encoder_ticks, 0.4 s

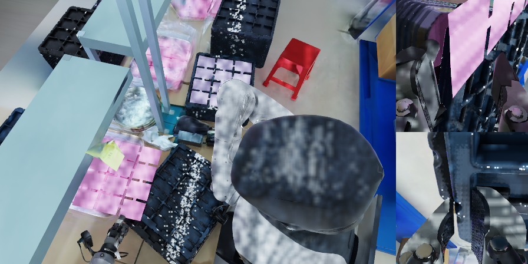R joints -145 92 135 -127 32 22 45, 152 -90 107, -11 -20 -97, 98 -18 -8, 12. L joints 46 -47 -53 -65 -26 1 -65, 505 217 137, 27 -82 -51, 12 -50 86, 35. Camera 185 172 1146, 20 -40 -89, -89 -45 0
395,3090,3581,599,2417,2294,2563,12,2576,1513,1450,1312,1753,2055,1311,35

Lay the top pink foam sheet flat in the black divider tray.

396,3084,3575,596,2416,2295,2562,0,2580,1504,1453,1322,1756,2048,1320,37
